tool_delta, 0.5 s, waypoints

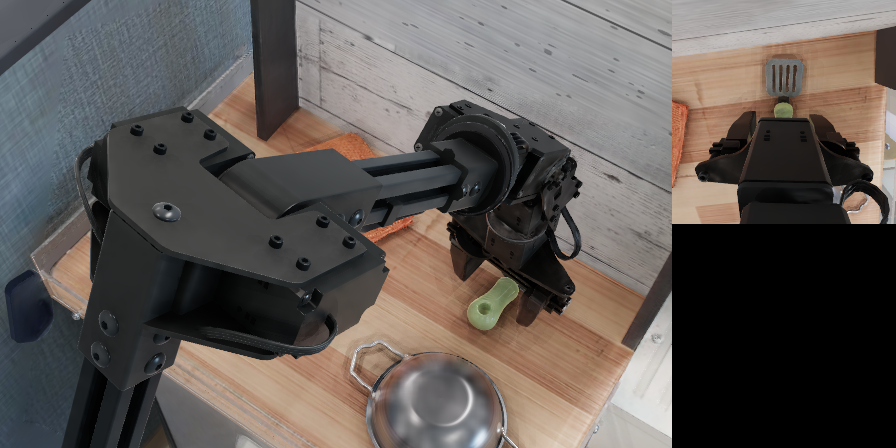R 118 597 344, 4 100 3, 74 -1 -68, 50. Camera 627, 0 83 55, 100 0 0

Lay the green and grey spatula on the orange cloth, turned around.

R495499512500496500460
